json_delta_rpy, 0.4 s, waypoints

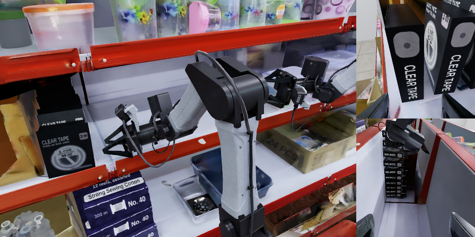R 324 -11 455, 14 99 5, -12 -4 99, 70. L 368 505 378, 25 95 -18, 96 -26 -2, 49. Camera -257 573 758, 81 -37 -45, -43 -90 -4

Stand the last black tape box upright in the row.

{"right": {"position": {"x": -0.1, "y": 0.2, "z": 0.0}, "grip": 0.72}, "left": {"position": {"x": -8.9, "y": -37.8, "z": 37.7}, "rotation": {"roll": 1.1, "pitch": -3.2, "yaw": -4.7}, "grip": 0.51}}
